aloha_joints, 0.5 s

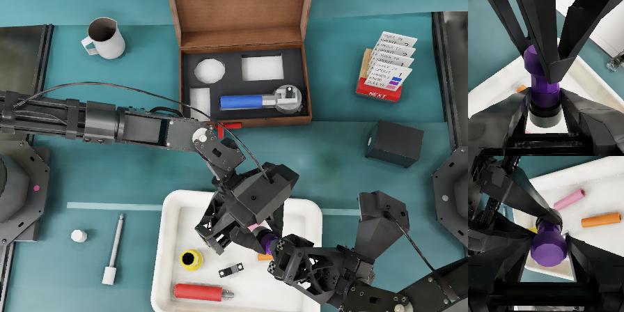R joints 34 1 21 -44 61 160, -111 -75 180, 40 52 -75, -16 -77 -61, 38. L joints 4 18 9 -61 46 83, -96 -50 153, -59 -50 -63, -70 70 10, 29. Camera -159 -11 792, 30 3 -95, 2 -100 -2
[0.064, 0.309, 0.159, -1.057, 0.797, 1.450, 0.41, 0.592, 0.018, 0.362, -0.772, 1.056, 2.794, 0.55]

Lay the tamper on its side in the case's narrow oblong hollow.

[0.064, 0.308, 0.160, -1.057, 0.796, 1.452, 0.00, 0.628, -0.015, 0.340, -0.762, 1.076, 2.791, 0.74]
